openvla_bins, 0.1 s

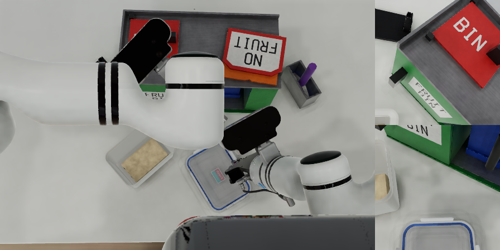R 100 77 778, -20 1 98, 86 -48 19, 5. L 6 -63 701, 0 -10 99, 70 -71 -7, 0. Camera 791, 0 -32 -95

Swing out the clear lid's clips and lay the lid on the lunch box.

137 128 129 125 130 144 0 133 140 131 116 136 108 0
